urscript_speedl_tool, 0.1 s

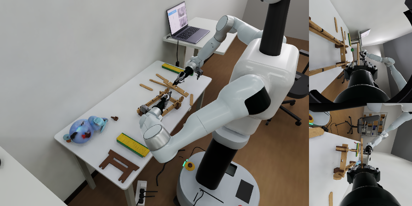R 131 796 1067, -67 19 -71, -2 -97 -24, 10. L 101 783 951, 49 4 87, 16 -99 -4, 25. Camera 962, 0 67 74, 100 0 0

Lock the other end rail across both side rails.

speedl(in_tool([0.017, 0.060, 0.078, -0.54, -0.09, 0.02]), a=5) # right
rq_move(255) # right
speedl(in_tool([-0.002, 0.003, 0.001, -0.03, 0.02, -0.02]), a=5) # left
rq_move(174) # left
